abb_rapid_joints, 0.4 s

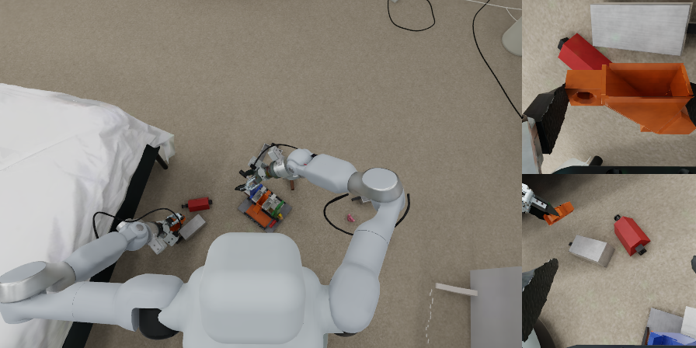R joints 17 62 -87 72 91 -12 -37, 455 85 251, -10 82 -56, 81 -26 -53, 100. L joints 33 -7 50 -105 41 -5 14, 301 345 145, 33 -28 -90, -61 66 -43, 82. Camera 43 -14 1495, 34 0 -94, 1 -100 0
T_ROB_R: MoveAbsJ [16.5,62.3,-87.5,71.6,91.0,-11.5,-37.2], vmax, fine, tool0;
T_ROB_R: g_MoveTo 100.0;
T_ROB_L: MoveAbsJ [32.9,-6.6,49.5,-105.5,41.0,-5.2,13.7], vmax, fine, tool0;
T_ROB_L: g_MoveTo 82.0;

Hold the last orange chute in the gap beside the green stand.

T_ROB_R: MoveAbsJ [13.4,63.0,-86.3,65.6,92.6,-9.2,-50.9], vmax, fine, tool0;
T_ROB_R: g_MoveTo 100.9;
T_ROB_L: MoveAbsJ [31.4,-6.7,47.6,-106.5,31.7,-11.5,11.4], vmax, fine, tool0;
T_ROB_L: g_MoveTo 68.8;
